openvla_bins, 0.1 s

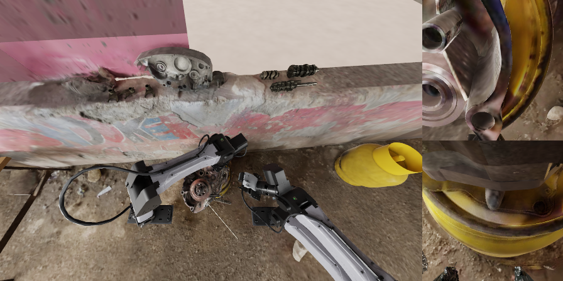R 144 212 614, -64 14 75, 31 -86 42, 31. L 45 111 632, 3 35 93, 73 -65 22, 5. Camera 979, 0 -44 -90

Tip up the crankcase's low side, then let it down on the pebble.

129 129 129 126 128 127 87 128 128 128 128 128 128 0
